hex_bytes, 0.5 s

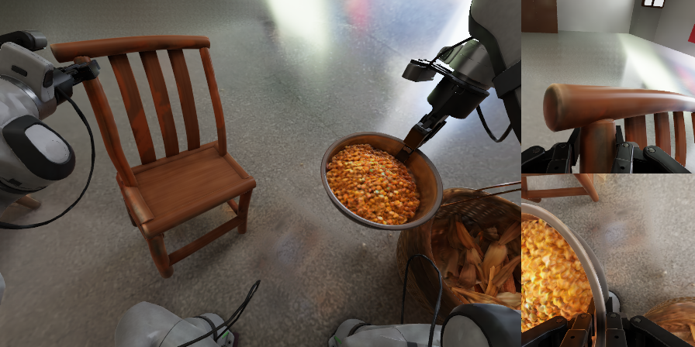R 288 451 312, -34 90 -26, 71 43 56, 11. L -444 339 526, 1 34 94, 99 -13 4, 38. Camera 1003, -5 85 52, 100 6 0

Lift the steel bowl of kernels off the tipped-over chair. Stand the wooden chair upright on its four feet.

803803800800800800FFF6DA5606AE78D8B2724FF8
